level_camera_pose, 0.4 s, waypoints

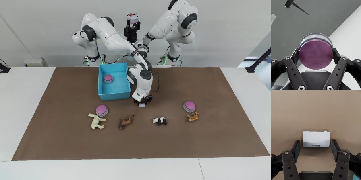R 69 875 497, 0 100 0, -99 0 -11, 62. L -9 411 876, 4 -100 -2, 65 1 76, 79. Camera 891, 2 81 58, 100 -2 0
R517719374500600500401500489062 L498603469504400498565501576079

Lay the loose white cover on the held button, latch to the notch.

R518720373500600500401500490062 L498603469504400498565501576039
